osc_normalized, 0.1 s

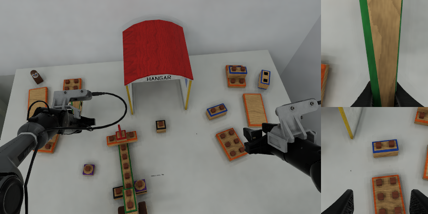R 263 -226 214, 70 17 -70, 17 -98 -8, 50. L 412 263 56, 40 4 -92, 0 -100 -4, 15. Camera 31 36 772, 50 -6 -86, -11 -99 0

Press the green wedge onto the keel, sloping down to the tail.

[-0.005, 0.086, 0.018, 0.023, 0.016, 0.054, -0.06, 0.015, 0.005, 0.025, 0.029, -0.044, -0.059, 1.00]
